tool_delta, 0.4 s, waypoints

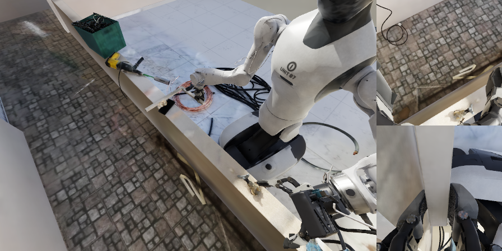R 98 1048 912, 9 99 -9, 76 -1 65, 26. L 193 447 37, -79 59 -17, -21 -1 98, 120. Camera 1092, 0 84 54, 100 0 0

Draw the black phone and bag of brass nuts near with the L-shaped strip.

R463502507499498500474
